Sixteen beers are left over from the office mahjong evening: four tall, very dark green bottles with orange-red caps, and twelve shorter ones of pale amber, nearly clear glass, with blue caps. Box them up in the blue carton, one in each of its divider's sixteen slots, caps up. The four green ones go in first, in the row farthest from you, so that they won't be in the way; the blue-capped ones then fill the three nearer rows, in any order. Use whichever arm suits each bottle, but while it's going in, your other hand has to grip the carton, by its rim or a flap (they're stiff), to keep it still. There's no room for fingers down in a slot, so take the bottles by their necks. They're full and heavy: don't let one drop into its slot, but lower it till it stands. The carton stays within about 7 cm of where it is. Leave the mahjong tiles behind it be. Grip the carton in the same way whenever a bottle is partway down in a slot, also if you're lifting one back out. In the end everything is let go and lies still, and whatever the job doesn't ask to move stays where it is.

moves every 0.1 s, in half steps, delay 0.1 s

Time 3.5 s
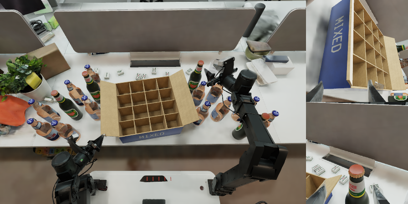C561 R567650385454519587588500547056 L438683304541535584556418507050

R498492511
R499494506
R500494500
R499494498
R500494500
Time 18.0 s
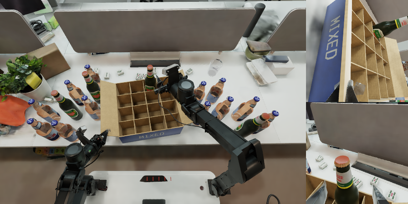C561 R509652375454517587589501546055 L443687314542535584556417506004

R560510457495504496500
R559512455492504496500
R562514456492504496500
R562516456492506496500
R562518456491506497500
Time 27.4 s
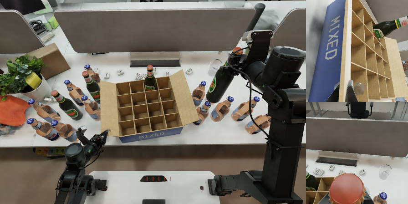C561 R564601355487538591599501514029 L443687314542535584556417506004

R449446542528490503490
R449444542529492504490
R449446542529492504490
R450450541529492504490
R450454541528494505490
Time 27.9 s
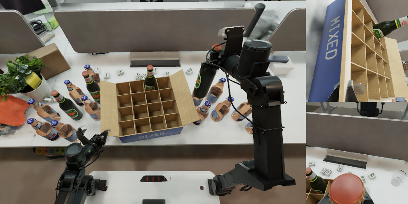C561 R552605365480539590598500522029 L443687314542535584556417506004

R450456541528494505490
R450458541529494507490
R452458540527494508490
R452456540527496508490
R452454540530496509490
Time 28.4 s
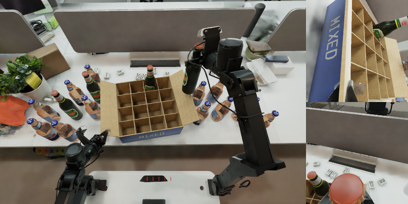C561 R539614375474539588596500528029 L443687314542535584556417506004

R451452538530496509490
R452452540528496510490
R453452541528496510490
R454450538528496510490
R455444537531498510490
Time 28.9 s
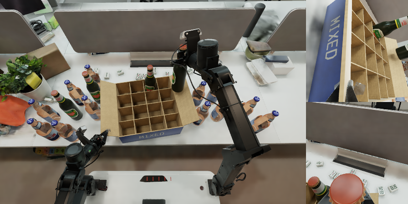C561 R527624384470541586594500533029 L443687314542535584556417506004

R455440537532498512490
R458438535531496513490
R474428522531498513490
R481426515529498512490
R483424514531500513490
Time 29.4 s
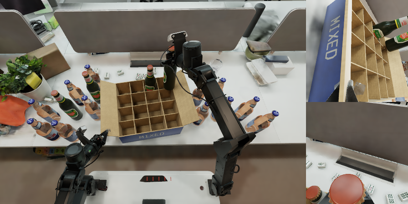C561 R518632392467541585593499536029 L443687314542535584556417506004

R482428517531500513490
R483430514529500512490
R489426509527500511490
R494428506527500511490
R498426504527500511490
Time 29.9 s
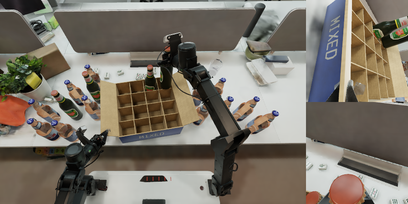C561 R513637395466540585593500537029 L443687314542535584556417506004

R499422503529500512490
R499428503527500511490
R498432501524500510490
R499434498523500509490
R501432497523500509490
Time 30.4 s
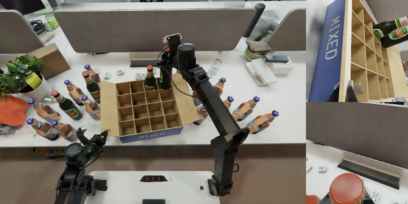C561 R513637396465536586593500538029 L443687314542535584556417506004

R502432496520500508490
R501434494520500508490
R501434494520500508490
R501432494520500508490
R501436497519500507490
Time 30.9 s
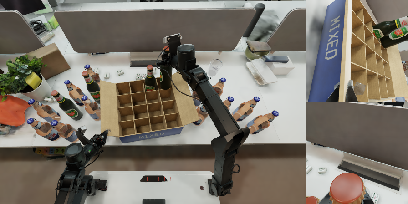C561 R513637396465535587593500538029 L443687314542535584556417506004

R501440497517502508490
R502448496514502507490
R503464498511502505490
R503482501
hold
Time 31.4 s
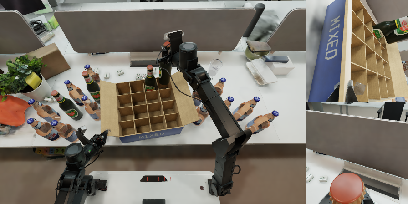C561 R513629396464527589593500537029 L443687314542535584556417506004

R501506502
R501506502
R501506502
R500506500
R500504500
R498504501
R500504500
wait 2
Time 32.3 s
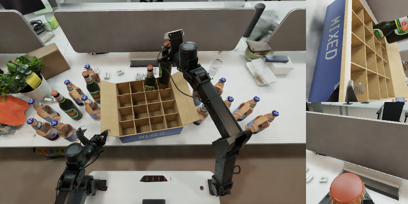C561 R513629396464527589593500537029 L443687314542535584556417506004

hold
R500508500
R501516497
R501522497
R502520496
R501520497
R501524497507500503490
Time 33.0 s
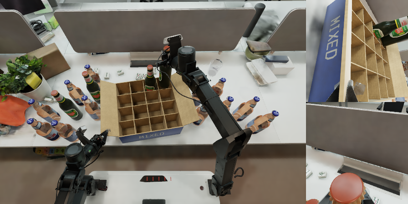C561 R513636396465530589593500537029 L443687314542535584556417506004

R500542500
R498564501
R498566501
R500552500
R500524500507500503490
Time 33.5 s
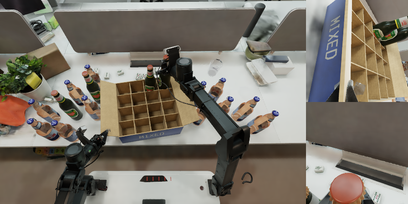C561 R513653396465530589593500536029 L443687314542535584556417506004

R499514498507500503490
R499510498507500503490
R499514498506500501490
R499516498
R499512498
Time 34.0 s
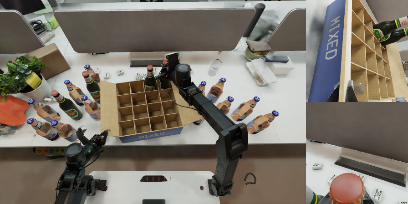C561 R513658396465529589593500536029 L443687314542535584556417506004

R498506501
R498506501
R498510501
R498516501
R498518501
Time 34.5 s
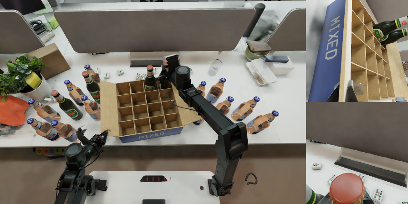C561 R513660396465527590593500536029 L443687314542535584556417506004

R498512501
R498508501
hold
hold
R498504501
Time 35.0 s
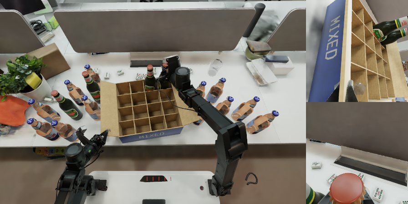C561 R513661396465527590593500536029 L443687314542535584556417506004

R500504500
R500504500
hold
hold
hold
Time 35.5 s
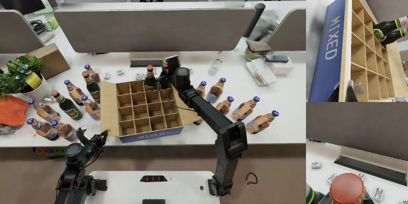C561 R513662396465527590593500536029 L443687314542535584556417506004

hold
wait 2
R498518501497500499490
R498534501494500499490
R498530501494500499520
R500522500493500497520
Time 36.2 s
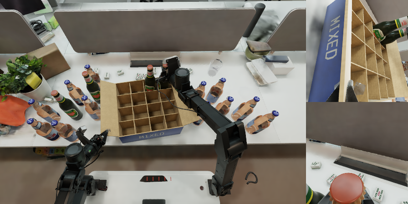C561 R513662396465526590593500537029 L443687314542535584556417506004

R502524499493500497517
R504564492479500490500
R504588492472500487500
R504590492471500488500
R504578492473500489500
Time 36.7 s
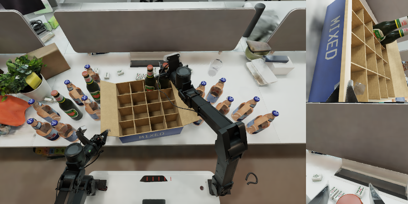C561 R512655397464517592593500537047 L443687314542535584556417506004

R507548486480500492500 L500500500500500500540
R510516476487500494500 L500500500500500500540
R518484459493500500500 L494488492504500502540
R525464447 L491464487513500501523
R531474438491500508500 L486456478514500503510
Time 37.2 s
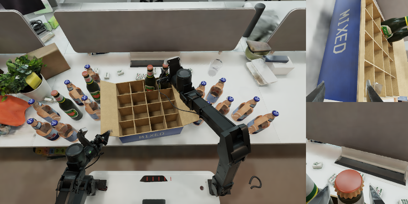C561 R515659392465525590593500536047 L443691311541540582555418512049

R533492434486500512500 L485458474511500502500
R536504432482500517500 L481456493513498506500
R538506434482502519500 L481454515514494510500
R538506434481502522500 L475444541518492519500
R536508435480502523500 L466436561523490528500
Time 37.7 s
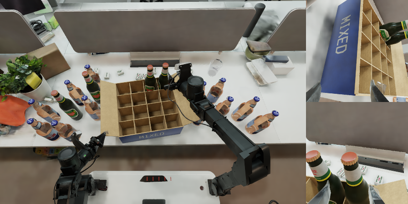C561 R524654376463526589593515534047 L438686309537541583557419515055

R536510435481502525500 L463430571528490534500
R538512434479502526500 L464428572528492539500
R538514434478502529500 L464426572528496542500
R536516432478502529500 L464426572527498544500
R535522433478502529500 L466426571527502547500
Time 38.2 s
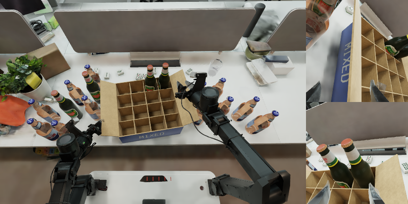C561 R532653362460527588589535529047 L431679322524542587574433512055

R536526435477502530500 L466426571527502547500
R537532437477504530500 L466426571525504548500
R535536438477504530500 L466426571525504548500
R538542441478504529500 L467428573523506549500
R537546444478506529500 L467428573522506548500
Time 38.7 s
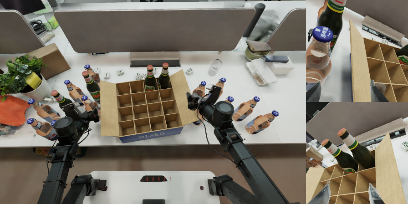C561 R543656347457528586578559520047 L423670338513542590593463504055

R538552448480506528500 L466428571521506546500
R538554453482506527500 L466428571520504544500
R536558457483508526500 L467428570520504540500
R532556457485508524500 L467428570518502538500
R524560457488504522500 L467428570517500529500
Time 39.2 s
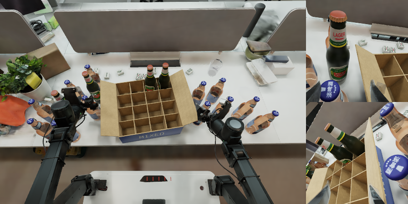C561 R553667336459528587566575507047 L416662353506542591599490498055

R519558461489502519500 L470432566517500522500
R508542473492500513500 L478442546514498514500
R498534475493496507500 L485450532514498510500
R491534475495494503500 L486452526514498507500
R489538473493494504500 L488456525513498506500
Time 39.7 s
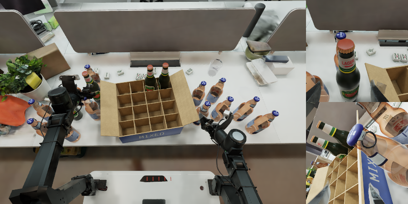C561 R555675330458526587559580504047 L412657362503541591600498498055

R491534479493494504500 L488456522513498506500
R493524486495494503500 L492458517513498506500
R491520487494494502500 L493462512513498506500
R488518486496494501500 L494464509512500504500
R488522486494494502500 L496464508512500504500
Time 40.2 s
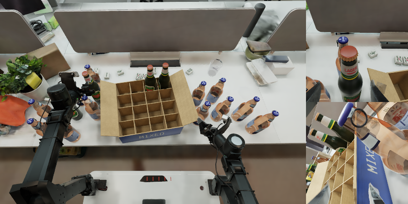C561 R554679326455526585558581506047 L411656365502540591600498499055

R487524487494494502500 L497464507512500504500
R487520487494494502500 L497464507513500506500
R489518488494494502500 L497468507512500504500
R492514491494496502500 L498476504509500503500
R494514494493498500500 L498486501
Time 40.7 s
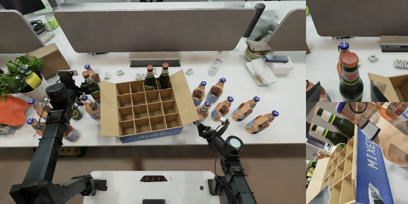C561 R552681324452526584558581508047 L410653366502537593600499498055

R497514495493498500500 L500494500
R501514497493500500500
R499514496493500500500
R498510497
R499506498
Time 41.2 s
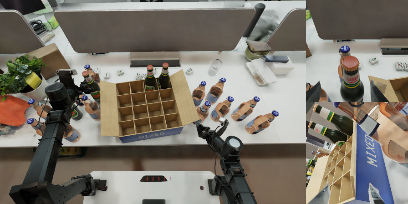C561 R552682324452527583558581507047 L410652366501535594600500498055

hold
hold
hold
hold
R495502511 L500506507
R489504519 L500510514
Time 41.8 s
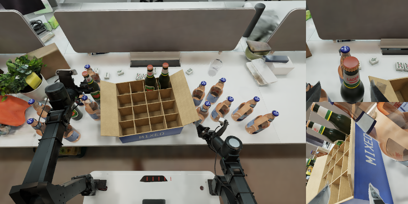C561 R551683324452529583558581505047 L410651366501535594600500499055

R480504535 L500522532
R473502547506502501500 L498532544
R479496541508502502484 L500534553
R488490532508502502484 L500530553
R495486518508502502481 L498526552
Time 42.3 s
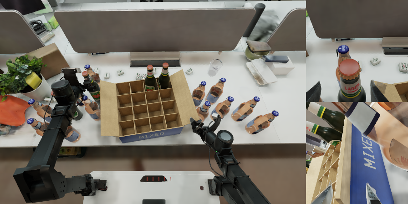C561 R547687331452530582558581504037 L410658374501536593600500498055

R498490508506500501489 L499526549
R499492503503500501494 L498518537503498498495
R500496500 L501510526503498498495
R500496500501500502478 L500500514502500499460
R500496500501500502478 L500498507502500499460
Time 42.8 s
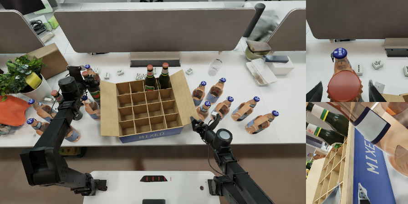C561 R546686332452528583558581506010 L410664383501535594600501499038

R500498500501500502490 L499500503500500500462
L499500503500500500471
L499500503502500499471
L498500501501500497471
L499470503509500499490
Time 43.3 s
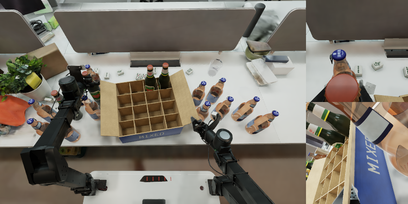C561 R546685332452528583558581506004 L411663383501535594600501498029

L499440503517500501490
L499412503524500500490
L499412503524500500490
L496386498523498502490
L493358493523498502490
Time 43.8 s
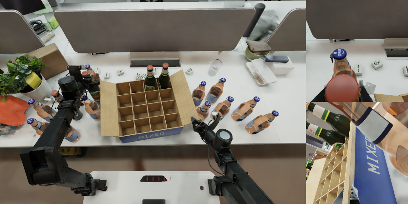C561 R546685332452528583558581507004 L410663382501537593600500499029

L492360496526498502490
L490350492529498504490
L488348489527498504490
L488352482524498503490
L491346479524498503490
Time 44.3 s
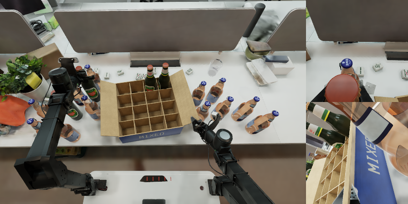C561 R546685332452528583558581507004 L408650380499539592600499502029

L496344479525498505490
L499348477525500505490
L503350476524500503490
L508350476524500503490
L513356479524502503490
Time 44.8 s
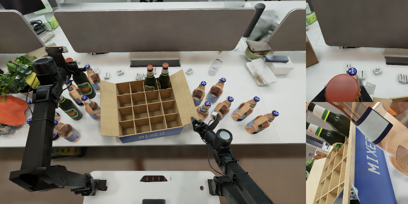C561 R546685332452528583558581507004 L406629374497540592600500504029

L522364486522504504490
L532370486519506504490
L532384486520506501490
L541392489520510501490
L552400494520512501490
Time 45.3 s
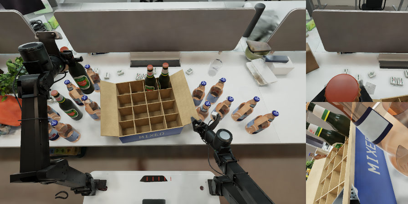C561 R546685332452528583558581507004 L411615372499540592600500501029

L563414501520514501490
L573426504520518501490
L574440510522518500490
L571450513522516500490
L569454514523514499490
